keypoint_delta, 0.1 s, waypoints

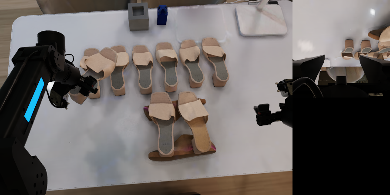R 379 597 173, -6 85 53, -99 -1 -10, 76. L -202 617 270, 16 96 23, 82 0 -57, 53. Camera 804, 0 95 32, 100 0 0

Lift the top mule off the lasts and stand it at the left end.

R499499500505501500496502500 L465509510459499538517498481
